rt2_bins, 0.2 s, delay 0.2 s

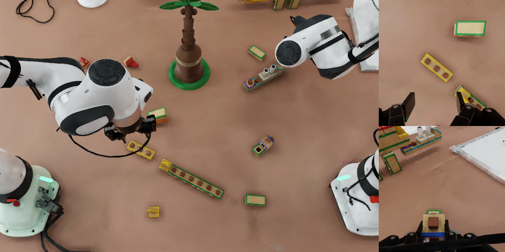R 499 -405 71, 58 -42 -69, -59 -81 -1, 32. L 111 169 164, 0 -1 -100, 22 -97 1, 65. Camera -236 -6 1048, 40 2 -92, 0 -100 -2

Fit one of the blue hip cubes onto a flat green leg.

0 128 128 125 128 128 127 255 128 128 128 128 128 128 71
